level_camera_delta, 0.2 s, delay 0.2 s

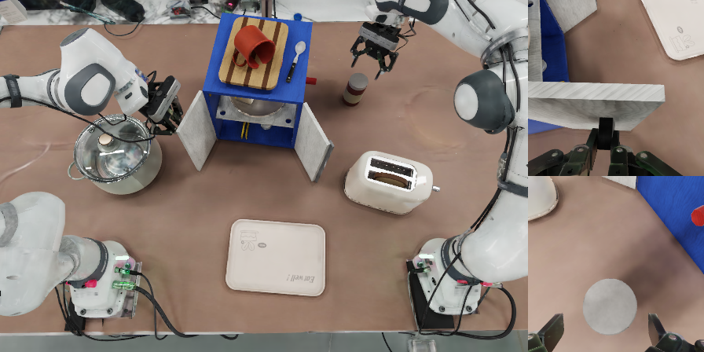R 343 898 716, -25 90 -35, -81 1 59, 85. L -248 822 449, 44 88 -15, -34 1 -94, 14. Camera 1036, 0 94 35, 100 0 0

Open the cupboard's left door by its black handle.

R500500500500500500500 L480500525497543497486
